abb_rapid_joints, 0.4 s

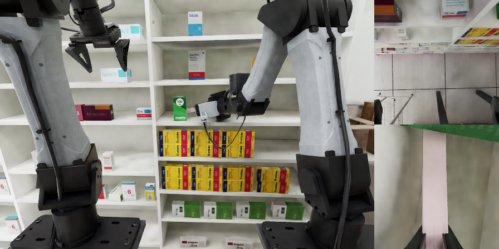R joints 13 110 51 50 -21 -103, 487 -33 44, 81 56 -15, 3 22 97, 14. L joints 14 78 98 -85 7 12, 274 258 194, 44 -1 -90, 0 -100 1, 98. Camera -254 4 173, 96 6 -26, 6 -100 -2
T_ROB_R: MoveAbsJ [13.5,109.9,50.5,50.1,-21.0,-102.8], vmax, fine, tool0;
T_ROB_R: g_MoveTo 13.6;
T_ROB_L: MoveAbsJ [13.9,78.0,97.9,-84.5,6.6,11.9], vmax, fine, tool0;
T_ROB_L: g_MoveTo 98.2;

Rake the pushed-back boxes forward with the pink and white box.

T_ROB_R: MoveAbsJ [13.4,107.9,49.0,50.5,-19.7,-102.6], vmax, fine, tool0;
T_ROB_R: g_MoveTo 9.6;
